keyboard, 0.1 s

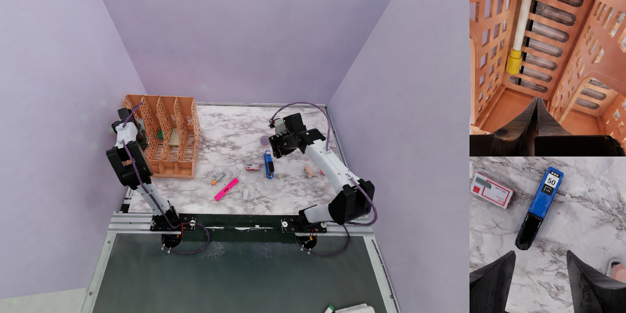R 221 768 476, -26 85 46, 87 0 50, 51. L -462 858 533, -20 94 27, 96 13 26, 0. Camera 939, 2 86 50, 100 -2 0

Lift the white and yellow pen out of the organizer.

L> a4 f2 e2 j1
